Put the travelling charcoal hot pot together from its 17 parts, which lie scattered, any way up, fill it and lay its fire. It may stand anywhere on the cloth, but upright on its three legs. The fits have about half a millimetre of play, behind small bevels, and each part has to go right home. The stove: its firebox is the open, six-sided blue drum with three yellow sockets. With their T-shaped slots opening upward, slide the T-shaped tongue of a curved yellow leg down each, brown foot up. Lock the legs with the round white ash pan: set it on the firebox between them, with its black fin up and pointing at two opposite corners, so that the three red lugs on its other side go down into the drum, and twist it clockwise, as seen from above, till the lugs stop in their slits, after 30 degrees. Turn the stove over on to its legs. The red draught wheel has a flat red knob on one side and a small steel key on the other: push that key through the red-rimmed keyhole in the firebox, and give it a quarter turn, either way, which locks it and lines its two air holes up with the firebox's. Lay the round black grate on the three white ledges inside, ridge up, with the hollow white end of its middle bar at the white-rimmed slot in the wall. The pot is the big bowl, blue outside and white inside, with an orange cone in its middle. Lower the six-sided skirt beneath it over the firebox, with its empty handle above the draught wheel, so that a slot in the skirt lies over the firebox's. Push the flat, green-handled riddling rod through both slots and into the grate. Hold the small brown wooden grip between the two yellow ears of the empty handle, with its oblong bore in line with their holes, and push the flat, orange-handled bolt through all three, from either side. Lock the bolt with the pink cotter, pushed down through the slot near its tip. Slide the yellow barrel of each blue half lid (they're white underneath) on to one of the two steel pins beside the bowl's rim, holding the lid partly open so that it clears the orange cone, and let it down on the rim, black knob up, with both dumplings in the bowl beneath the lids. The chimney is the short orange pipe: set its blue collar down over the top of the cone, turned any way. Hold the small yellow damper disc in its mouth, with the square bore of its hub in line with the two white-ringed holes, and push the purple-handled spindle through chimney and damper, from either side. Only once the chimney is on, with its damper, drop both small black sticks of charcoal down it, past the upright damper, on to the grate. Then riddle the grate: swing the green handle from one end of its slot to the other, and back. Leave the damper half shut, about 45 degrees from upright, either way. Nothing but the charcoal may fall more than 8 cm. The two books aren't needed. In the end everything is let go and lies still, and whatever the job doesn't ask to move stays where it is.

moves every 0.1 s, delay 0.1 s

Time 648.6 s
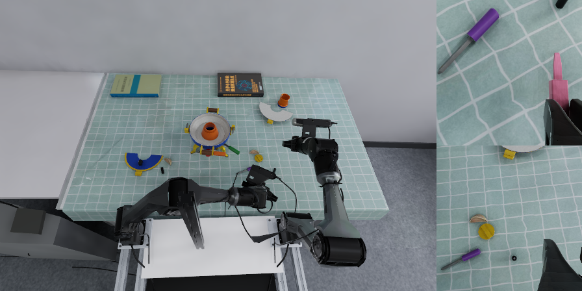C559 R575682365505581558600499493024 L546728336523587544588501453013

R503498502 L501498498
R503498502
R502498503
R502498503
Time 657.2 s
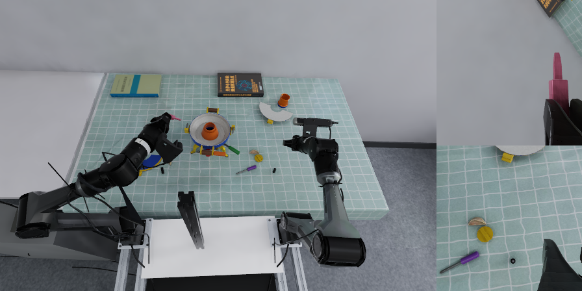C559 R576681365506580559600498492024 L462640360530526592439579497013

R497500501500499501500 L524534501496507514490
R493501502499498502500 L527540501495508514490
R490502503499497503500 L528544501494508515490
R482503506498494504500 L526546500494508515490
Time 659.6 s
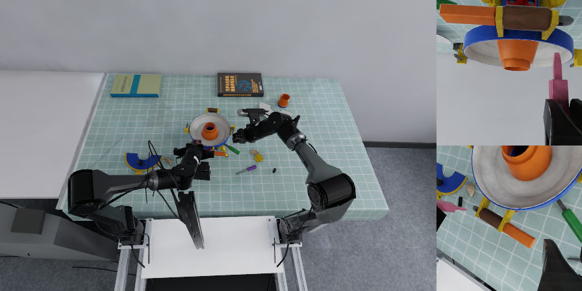C559 R518689372448583522583542537024 L482687367511550586401504511013

R477501489495492505500 L499512502500499503490
R480502490495493504500 L499511501500500503490
R483501490496494504500 L499511501500500503490
R485501491496495503500 L500510502500500503490
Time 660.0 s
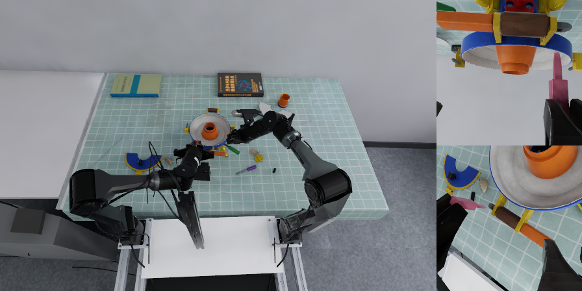C559 R512690371444581517579546540024 L481689367511550586401504510013

R487500492496495503500 L500509502
R487500492497495503500 L500509501
R488500491497495502500 L500510501
R488500491497495502500 L501510501
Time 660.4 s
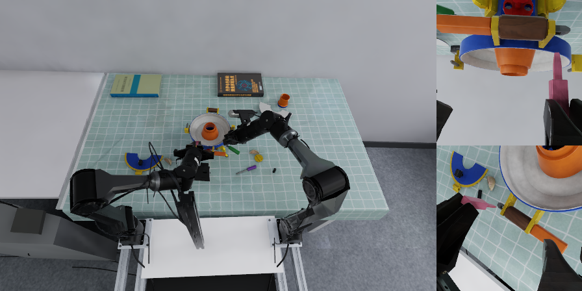C559 R509690370442580514577549541025 L481690367510550586401503510013

R491500493497496502500 L501509501
R494500493497497502500 L501508501
R496500493497497501500 L501508501
R496500494498497501500 L501508501
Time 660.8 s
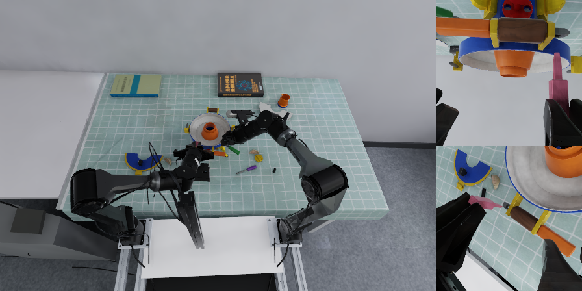C559 R507690369441580513576550542024 L481690368510550586401503510013

R496500494498497501500 L501508501
R497500494498497501500 L502507501
R497500494498497501500 L502507501
R497500494498497501500 L501506501
R497500494498497501500 L501504501
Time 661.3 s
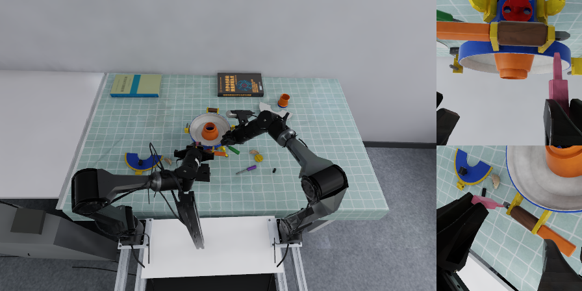C559 R507690369441580512576550542025 L481691368510550586401502510013

R497500494498497501500 L500504501
R497500495 L500504501
R498499496 L500504501
R498499496 L500504501
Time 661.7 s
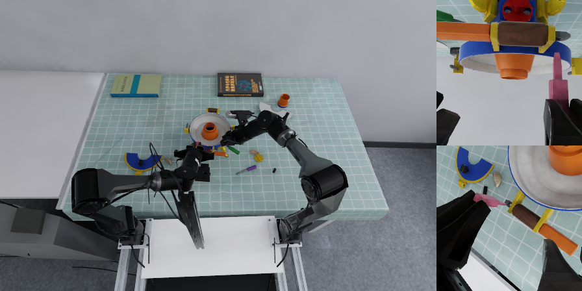C559 R507690369441580511575550543025 L481691368510550586401502510013

R498499496 L500504501
R498500496 L500504501
R498499496 L500503500
R498500497
R498500498
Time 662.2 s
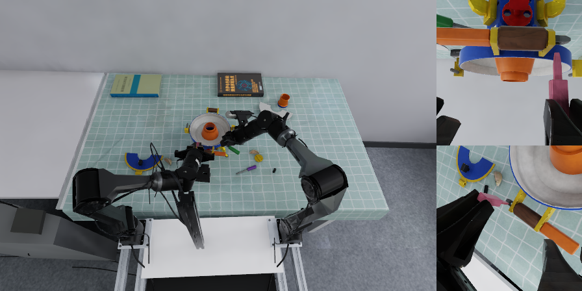C559 R507690368440580510575550543025 L481692368510550586401501511013

R498500498
R498500498
R499500498
R499499498
R499500498
R499500498
R499500498
R499500498
R499500498
L500500500500500500507
hold
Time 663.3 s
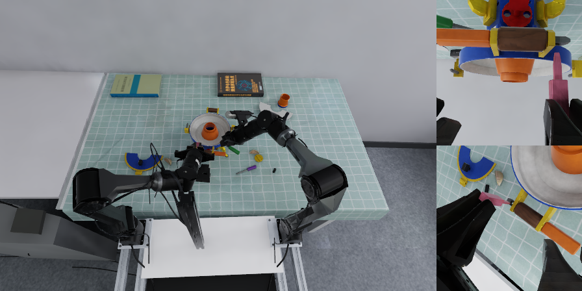C559 R506690368440580510575551543025 L481692368510550586401501510013

L501502500
L501503500
L501503500
L500503500
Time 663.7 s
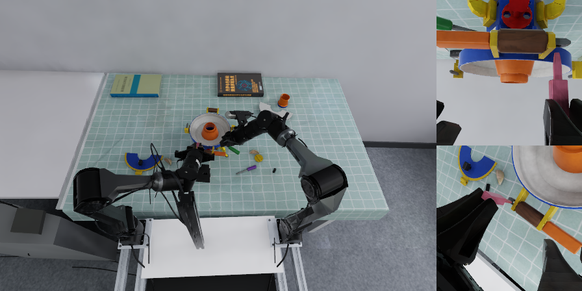C559 R506690368440579509574551543025 L481693368509550586401501510014

L501504500
L501504500
L501504500
L501504500
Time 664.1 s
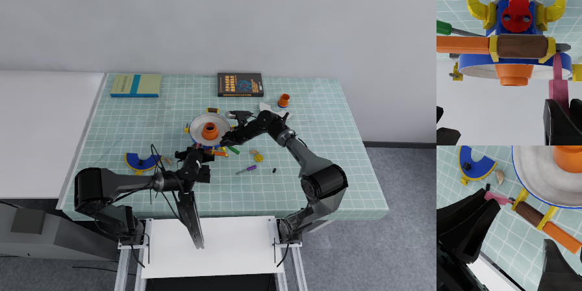C559 R506690368440579509574551543025 L481694368509550586401501510014

L500504500
L500503500
L500502500
hold
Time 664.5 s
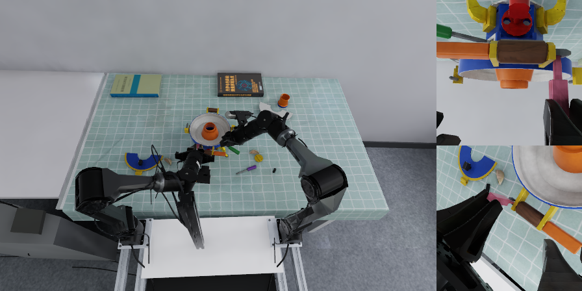C559 R506690368440579509574551543025 L481695368509550586401501510014

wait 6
L501501500
L501502500
L500505500
L500506500500499501500
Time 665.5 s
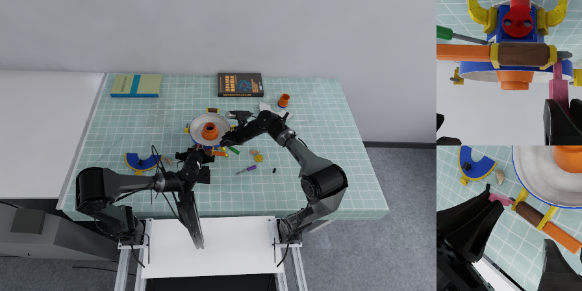C559 R506690368440579509574551543025 L482696368510550586401501511014

L500507500
L500507501
L499506501
L499505500
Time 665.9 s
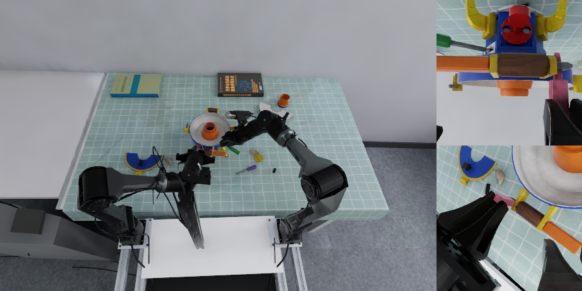C559 R506690368440579509574551543025 L482698368509551586400500510014

L499503500
hold
hold
hold
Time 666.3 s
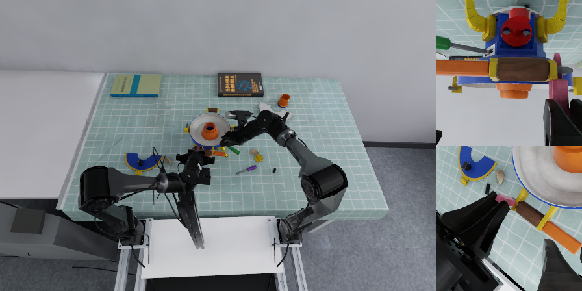C559 R506690368440579509574551543025 L481699368509550586400500510014

hold
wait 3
L500501500499500500514
L500501500499500500512
L500501500499500500506
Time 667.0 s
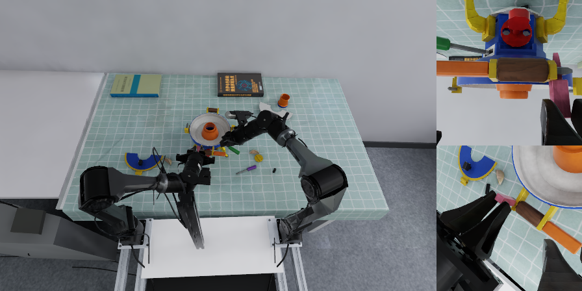C559 R506690368440579509574551543025 L481699368509550586400500510022

hold
hold
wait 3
L501498496
L501496493
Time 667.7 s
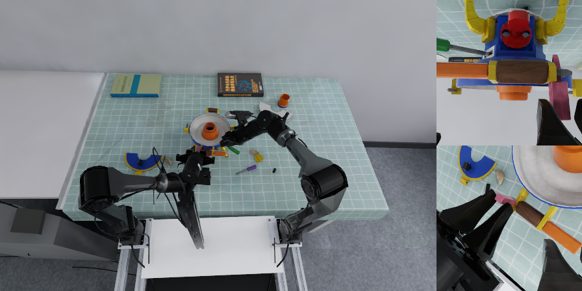C559 R506690368440579509574551543025 L481700368509551586400500510025

L499493491
L499490490
L498488490
L497488491
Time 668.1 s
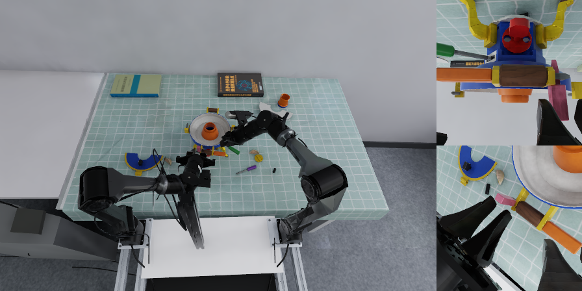C559 R506690368440579509574551543025 L482700365509552585401500510025

L497488493
L497488493
L497488493
L497489494
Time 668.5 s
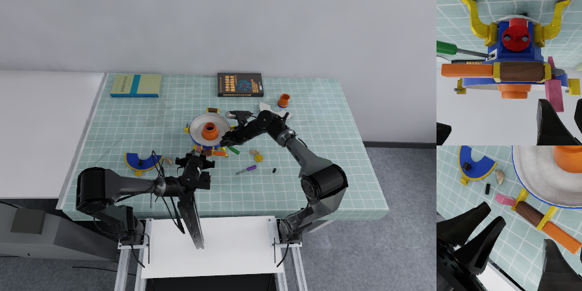C559 R506690368440579509574551543025 L481698363509552585401500510025

L497491496
L498492498
L498493499
L498493499
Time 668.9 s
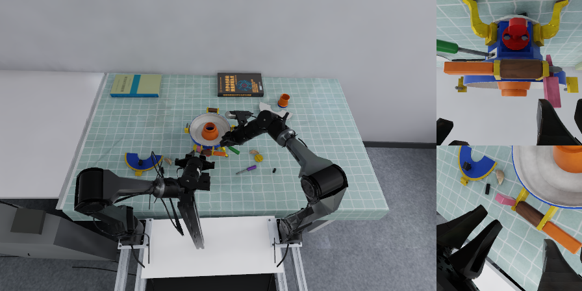C559 R506690368440579509574551543025 L481698362509552585401500510025

L498493499
L498493499
L498493499
L498493499
L498494500
L499496500
L500497500
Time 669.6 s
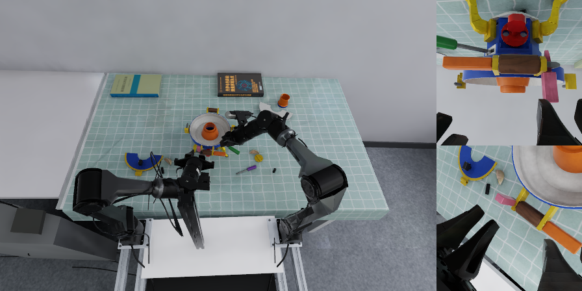C559 R506690368440579509574551543025 L481696361508551585400500510025

hold
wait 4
L499498502500499499516
L497497503499497497516
L493495505498492493508
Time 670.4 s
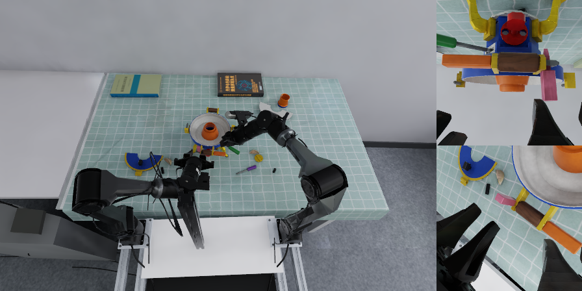C559 R506690368440579509574551543025 L481696361508551586400501509036

L490493507497487490500
L486491509496483488500
L484491509495481486500
L483491509494480485500
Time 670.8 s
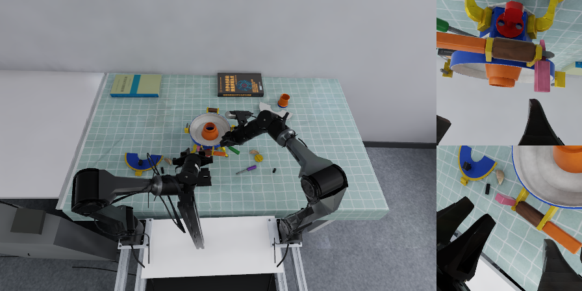C559 R506690368440579509574551543025 L478693363503554584401510497040

L484492507494480485500
L485492506494480485500
L485492505495480485500
L485493504495480484500
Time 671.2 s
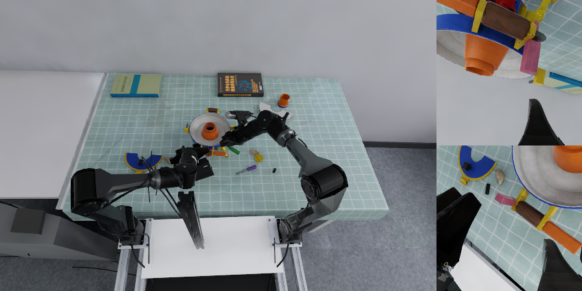C559 R506690368440579509574551543025 L473690365493559580406524474040

L485493504495480484500
L487496503495480484500
L488500503495480484500
L489505503495480484500
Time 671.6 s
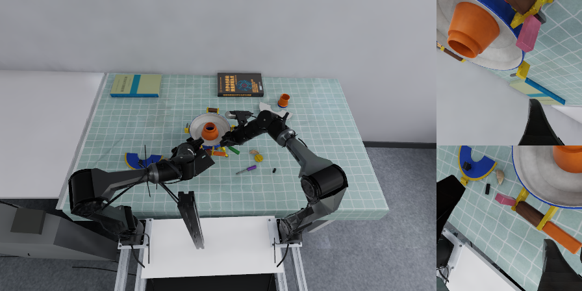C559 R506690368440579509574551543025 L469688366487565575419537454040

L490509503496480484500
L491512503496480484500
L492513504496479485500
L493514504497479485500
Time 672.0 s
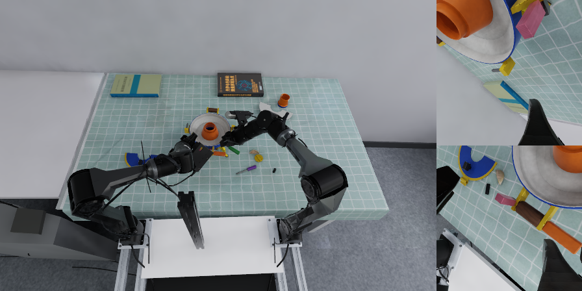C559 R506690368440579509574551543025 L465690366483571568439546436040

L493515504497479486500
L493516504497479486500
L494516504497479486500
L495516504497479486500
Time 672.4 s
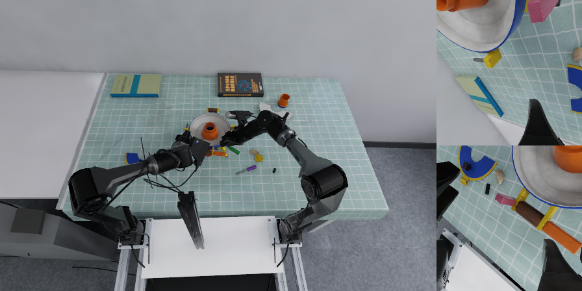C559 R506690368440579509574551543025 L462694367479576561462551423040

L495516504498479487500
L495516504498478487500
L496515504498478487500
L496515504498478487500
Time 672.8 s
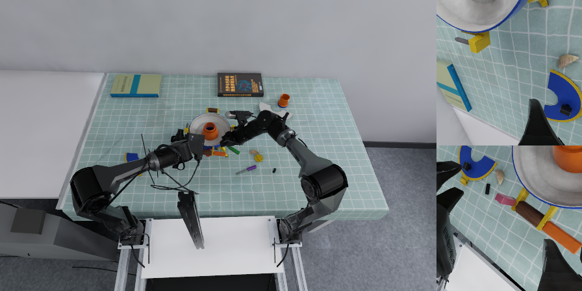C559 R506690368440579509574551543025 L459698367475581553489552416040

L497514503499478487500
L499511503499485490500
L500510504500486491500
L500510504500486491500
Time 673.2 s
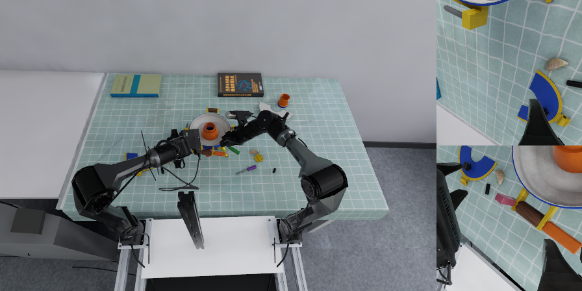C559 R506690368440579509574551543025 L456700367473584547513551415040

L500510505500486491500
L500511505500485491500
L499511505499484491500
L500510504500485492500
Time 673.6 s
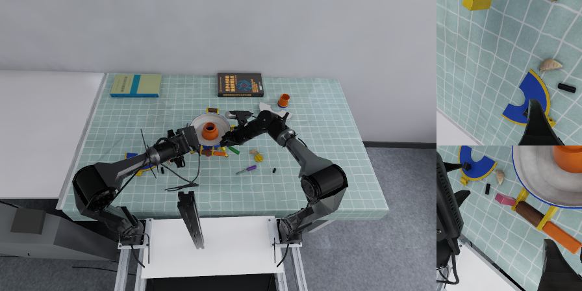C559 R506690368440579509574551543025 L455702367473587542529549418040

L502508504500490494500
L503506504500495496500
L503505504500498497500
L504504505
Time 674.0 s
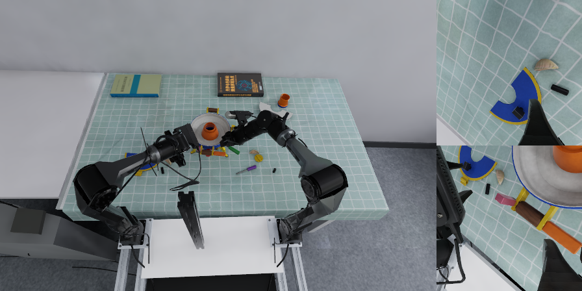C559 R506690368440579509574551543025 L454704367473588539539547421040

L504504505
L504504505
L504504505
L503504505
L503504505
L503503504
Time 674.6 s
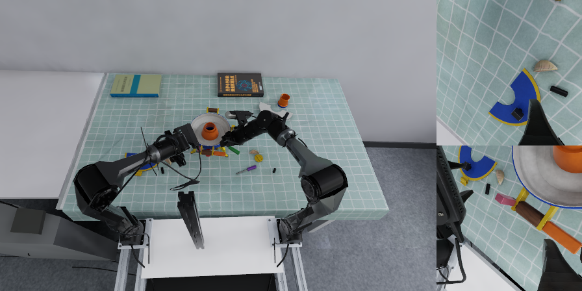C559 R506690368440579509574551543025 L454704367474588539540546421040

L503503503
L502503503
L502503503
L502503503
L502503502
L502503502
L502502502
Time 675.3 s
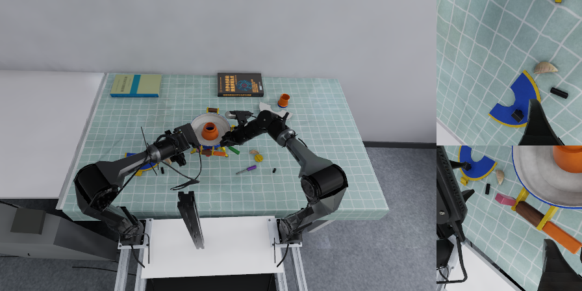C559 R506690368440579509574551543025 L455704367474588539540546421040

L501502502
L501502501
L501502501
L501502501
L501502502
L501502502
L501502501
L501502501
L501502501
L501502501
L499505501500492497500
L497508501500485494500
L495509501499480491500
L495509501499478490500
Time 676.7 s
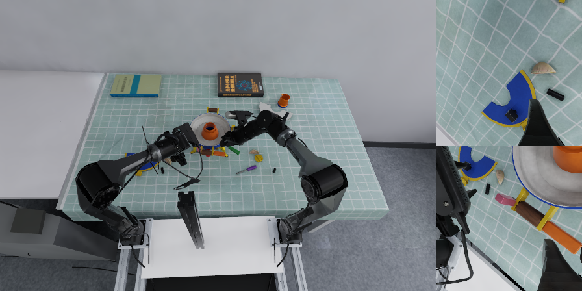C559 R506690368440579509574551543025 L454706367474589536550545426040

L495508501499477490500
L496508501500477490500
L496508501500477491500
L496508501500478491500
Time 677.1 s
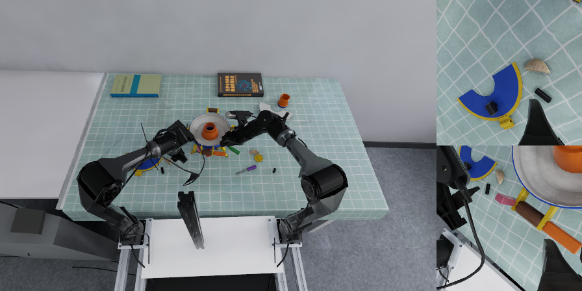C559 R506690368440579509574551543025 L452709367475592528571538441040

L496507501500478491500
L496507501500477491500
L497507501499477492500
L497507501499477492500
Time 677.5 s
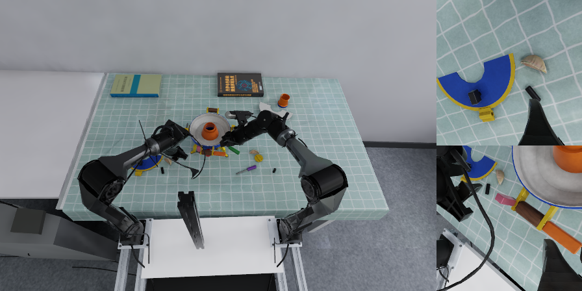C559 R506690368440579509574551543025 L450711367477595522587530462040

L497507501499477492500
L496507501499477492500
L497507501500477492500
L497507501500477493500
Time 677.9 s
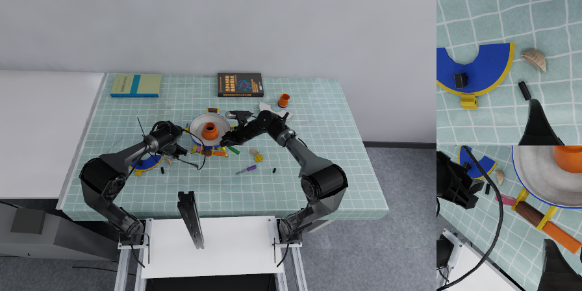C559 R506690368440579509574551543025 L449714367480597515596522486040

L498508502499477493500
L498509502499477492500
L500509503499477492500
L500509504499477492500
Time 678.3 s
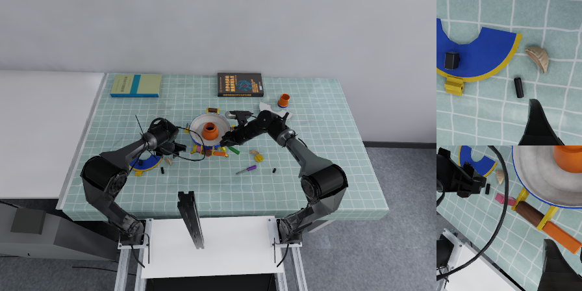C559 R506690368440579509574551543025 L448716368484598510598515512040

L500510504499477492500
L500510504499477492500
L500509504499477493500
L500509504499477493500
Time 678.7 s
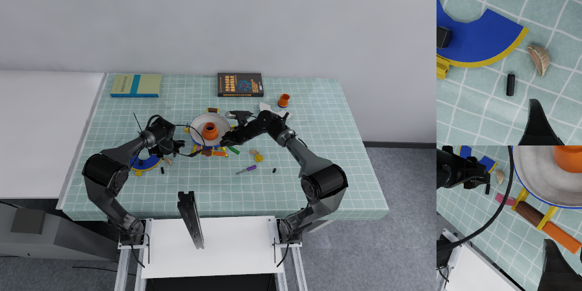C559 R506690368440579509574551543025 L447720369490599505593507537040

L499509504499477493500
L499509504499478494500
L499507503499484495500
L499507502499485496500
